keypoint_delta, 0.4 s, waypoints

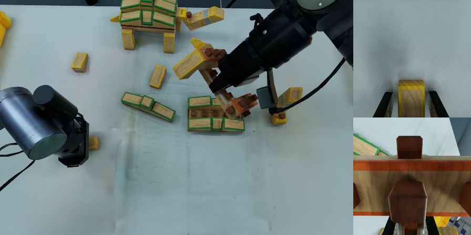R 103 460 215, -59 75 -28, -62 -65 -43, 31. L -252 606 102, 0 100 0, -10 0 99, 47. Camera 623, 1 96 29, 100 -1 0

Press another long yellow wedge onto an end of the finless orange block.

R500500500480480486519521513 L500501500504499459495499543
